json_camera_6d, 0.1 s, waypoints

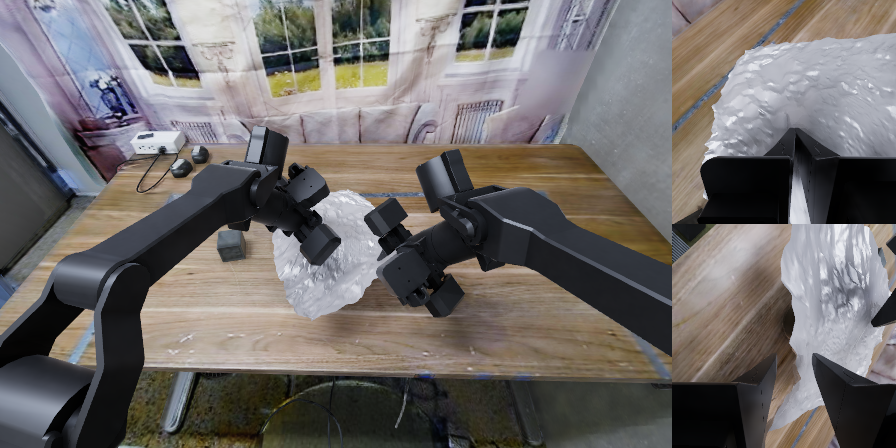R 91 72 528, -40 33 85, -58 -81 4, 32. L -36 3 597, 47 20 86, 60 64 -48, 0. Camera 572, -1 -69 -73
{"right": {"position": [0.091, 0.072, 0.528], "rotation": [-0.707, 0.479, -0.520, -0.582, -0.812, 0.043], "gripper": 0.032}, "left": {"position": [-0.036, 0.003, 0.597], "rotation": [0.648, -0.739, -0.182, 0.599, 0.643, -0.478], "gripper": 0.000}}

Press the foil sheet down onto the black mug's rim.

{"right": {"position": [0.091, 0.070, 0.527], "rotation": [-0.708, 0.483, -0.515, -0.580, -0.814, 0.035], "gripper": 0.040}, "left": {"position": [-0.036, 0.000, 0.595], "rotation": [0.644, -0.743, -0.184, 0.608, 0.643, -0.467], "gripper": 0.000}}
